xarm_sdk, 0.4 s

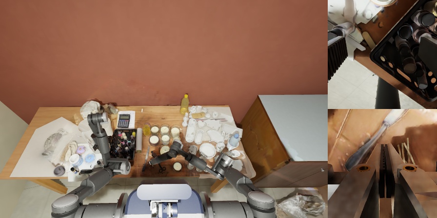R 388 101 39, 16 47 -87, 53 -78 -32, 1. L 450 410 172, -7 0 -100, 65 -76 -5, 74. Camera -68 1 1277, 62 -1 -79, -2 -100 0
right.set_servo_cartesian([388.4, 101.0, 39.2, -159.5, -22.4, 26.3])
right.set_gripper_position(12)
left.set_servo_cartesian([449.8, 410.1, 172.3, -177.4, 3.3, 40.7])
left.set_gripper_position(836)

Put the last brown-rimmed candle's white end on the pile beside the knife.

right.set_servo_cartesian([417.6, 86.1, 78.4, -159.8, -23.5, 28.8])
right.set_gripper_position(297)
left.set_servo_cartesian([451.6, 411.2, 173.1, -177.3, 3.2, 40.7])
